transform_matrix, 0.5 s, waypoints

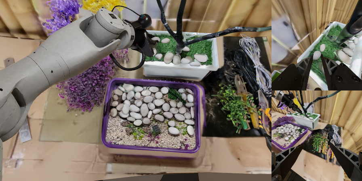R 255 -409 175, 75 31 -59, 38 -93 0, 82. L 587 -93 117, 38 -59 -72, -84 -54 0, 26. Camera 110 -20 827, 38 -1 -92, -2 -100 0
right matrix: 0.543 0.379 0.749 0.255 0.221 -0.925 0.308 -0.409 0.810 -0.002 -0.586 0.175; gripper: 0.082
left matrix: 0.388 -0.840 0.378 0.587 -0.603 -0.542 -0.585 -0.093 0.697 -0.001 -0.717 0.117; gripper: 0.026

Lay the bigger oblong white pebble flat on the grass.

left matrix: 0.378 -0.847 0.374 0.586 -0.611 -0.532 -0.587 -0.094 0.696 -0.006 -0.718 0.116; gripper: 0.041
